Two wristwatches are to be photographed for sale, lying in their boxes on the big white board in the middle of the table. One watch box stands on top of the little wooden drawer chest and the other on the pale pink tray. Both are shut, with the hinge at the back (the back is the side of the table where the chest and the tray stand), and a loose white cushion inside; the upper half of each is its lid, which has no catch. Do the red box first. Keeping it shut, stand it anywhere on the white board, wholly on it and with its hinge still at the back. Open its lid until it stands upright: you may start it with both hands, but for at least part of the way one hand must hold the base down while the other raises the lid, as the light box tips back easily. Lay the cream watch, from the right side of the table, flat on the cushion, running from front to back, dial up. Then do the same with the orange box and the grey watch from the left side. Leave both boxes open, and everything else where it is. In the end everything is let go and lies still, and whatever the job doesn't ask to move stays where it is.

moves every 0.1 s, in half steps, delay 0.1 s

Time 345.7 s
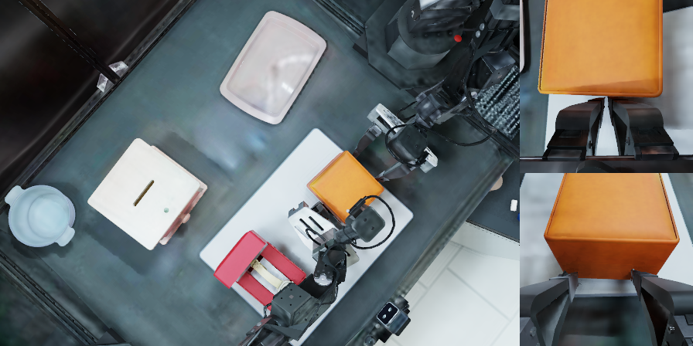C585 R547701268444562445571503430048 L527703251518578560430467563002

R488488466488504505500 L533486499512514490500
R489486468488504505500 L530488499511514491500
R489486468489504506500 L527488501509512492500
R489488468488504505500 L527490498509512492500
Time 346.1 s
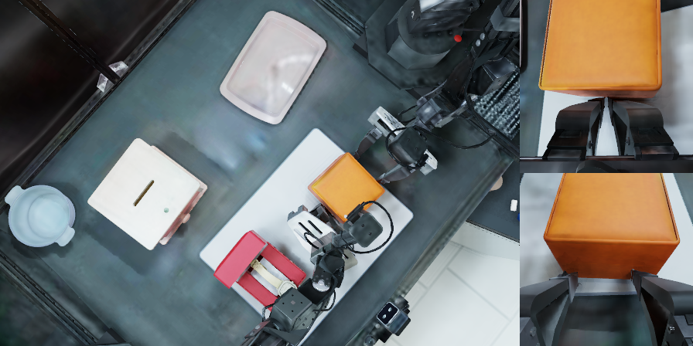C585 R548703267444562445571502430048 L528705251521575562430467563002

R488482466488504505500 L524490498508510494500
R487476469489502506500 L523488496506510495500
R489474471489502506500 L523490494505510496500
R489474471488502505500 L522488495505510496500
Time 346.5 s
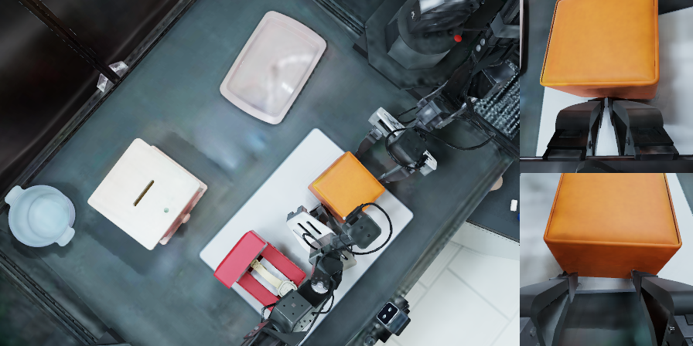C585 R549704267443562445571502429048 L528705251523574564430467563002

R489474471489502506500 L521488493503510497500
R489474471489502506500 L521488493503508497500
R489474471489502506500 L521486493503508497500
R487474469489502506500 L521488493503508497500
